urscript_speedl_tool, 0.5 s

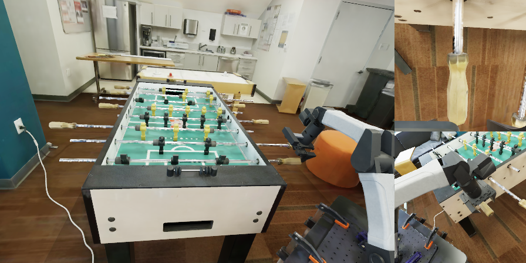R 558 484 769, -15 96 23, -15 -25 96, 74. Camera 607, 5 47 88, 99 -11 0

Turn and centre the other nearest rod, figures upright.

speedl(in_tool([0.008, -0.001, 0.053, 0.04, 0.00, 0.01]), a=5)
rq_move(40)
